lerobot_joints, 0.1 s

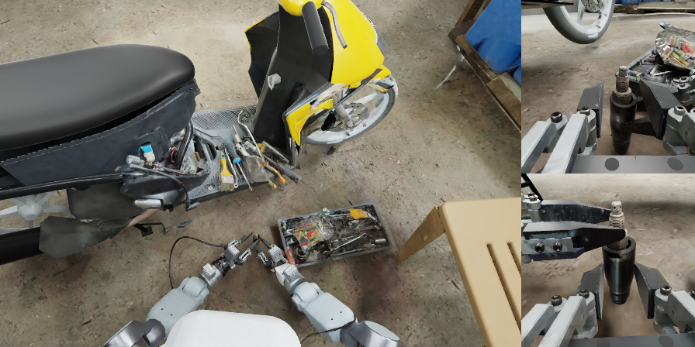R joints -40 71 -45 45 42 33 -3, 509 2 55, 71 63 -31, 67 -75 0, 28. L joints 50 -76 13 -38 -24 -44 17, 511 17 94, 77 -64 -9, -64 -77 0, 34. Camera 50 -22 1434, 48 3 -88, 10 -100 2
{"right_j1.pos": -40.1, "right_j2.pos": 70.8, "right_j3.pos": -45.3, "right_j4.pos": 44.6, "right_j5.pos": 42.1, "right_j6.pos": 32.6, "right_j7.pos": -2.9, "right_grip.pos": 28, "left_j1.pos": 50.4, "left_j2.pos": -76.4, "left_j3.pos": 13.1, "left_j4.pos": -38.3, "left_j5.pos": -24.2, "left_j6.pos": -44.2, "left_j7.pos": 17.3, "left_grip.pos": 33}

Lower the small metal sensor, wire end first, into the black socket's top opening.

{"right_j1.pos": -40.1, "right_j2.pos": 70.8, "right_j3.pos": -45.3, "right_j4.pos": 44.6, "right_j5.pos": 42.1, "right_j6.pos": 32.6, "right_j7.pos": -2.9, "right_grip.pos": 0, "left_j1.pos": 52.2, "left_j2.pos": -74.6, "left_j3.pos": 13.1, "left_j4.pos": -41.6, "left_j5.pos": -24.1, "left_j6.pos": -43.4, "left_j7.pos": 16.6, "left_grip.pos": 34}
